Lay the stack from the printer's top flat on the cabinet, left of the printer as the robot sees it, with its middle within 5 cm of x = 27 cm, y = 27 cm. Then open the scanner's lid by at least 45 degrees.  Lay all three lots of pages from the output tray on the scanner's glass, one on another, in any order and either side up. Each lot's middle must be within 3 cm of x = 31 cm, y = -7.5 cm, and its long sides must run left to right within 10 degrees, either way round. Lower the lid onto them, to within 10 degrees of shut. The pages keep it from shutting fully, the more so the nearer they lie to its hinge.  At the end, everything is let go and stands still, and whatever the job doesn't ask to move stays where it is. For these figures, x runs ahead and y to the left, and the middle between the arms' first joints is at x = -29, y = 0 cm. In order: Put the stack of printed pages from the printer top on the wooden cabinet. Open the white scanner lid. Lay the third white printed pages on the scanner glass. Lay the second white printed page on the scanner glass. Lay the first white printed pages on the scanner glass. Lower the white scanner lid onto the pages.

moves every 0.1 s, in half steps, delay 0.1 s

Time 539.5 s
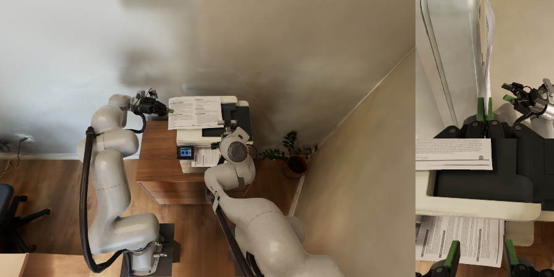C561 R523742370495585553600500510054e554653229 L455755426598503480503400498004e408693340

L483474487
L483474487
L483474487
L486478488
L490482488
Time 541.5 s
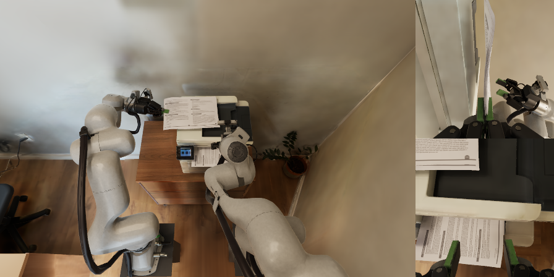C561 R523742370495585553600500510054e554653229 L447752421599503484504400502004e405686336

L420496452506458499496
L428494453508456499496
L432496454508456500496
L433496456508456500496
L433496458506456501496
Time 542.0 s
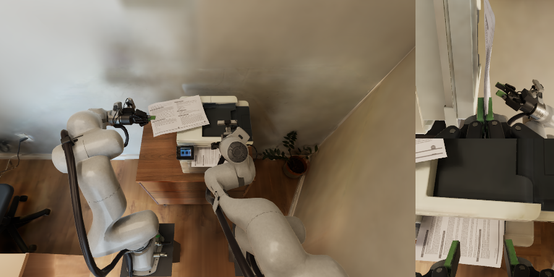C561 R523742370495585553600500510054e554653229 L430752411600503506503400503004e401674326

L429496458506456501496
L427498459507456503496
L427498461509456502496
L425496461509456502496
L424496464507456503496
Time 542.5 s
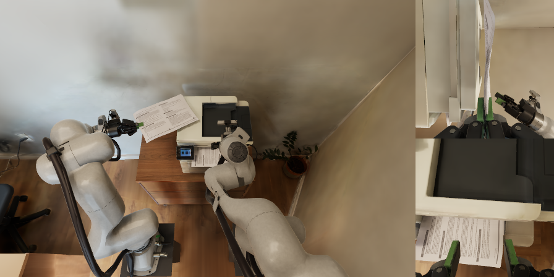C561 R523742370495585553600500510054e554653229 L415753401596503529502400504004e399665315

L422498464507456505496
L420498464507456505496
Re489504496 L420498462507456505496
Re489504496 L420498464507458505496
L424510464505454505496
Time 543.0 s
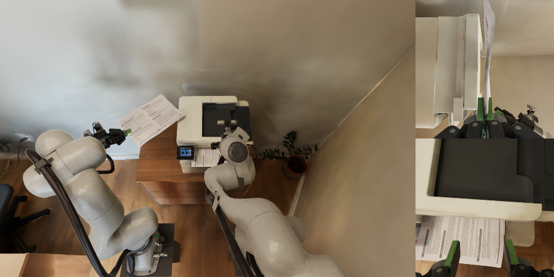C561 R522742370494585553599501510054e554653229 L400753391586503551501400504004e397659306

R506500501 L425522461505448505496
R507500503 L447520476505458505496
R506500501 L469540477503466507496
L483560483500472510496
L488552492500478510496
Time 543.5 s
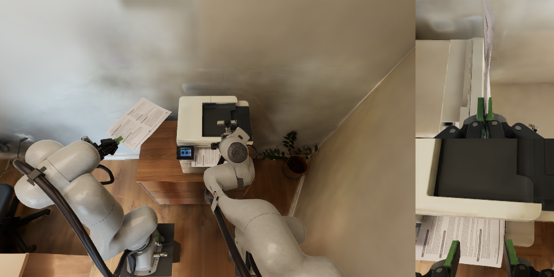C561 R523742370495584553600500510054e554653228 L392758383573504569500400505004e396656301

R499502504500490500500 L499562496500480510496
R496502509502480502500 L506574499500480510496
R494504513503472506500 L513588502498480513496
R490508514503468507500 L521600502498482511496
R484514513501466508500 L525606503496482511496
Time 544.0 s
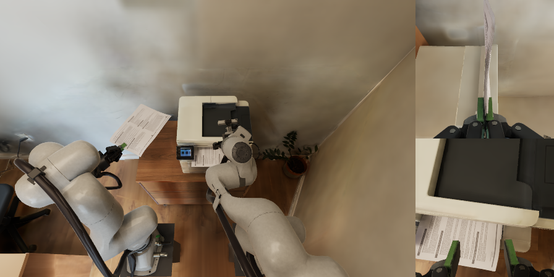C561 R524741371489583555598499520054e557652230 L396770380565507575502400508004e396658303

R482516514501466508500 L527610505496482511496
R482516512501474506500 L516584507498486511496
R484516513501474506500 L516584507498488511496
R484514513501472506500 L515588505498486513496
R485514515503468507500 L519600505496484513496
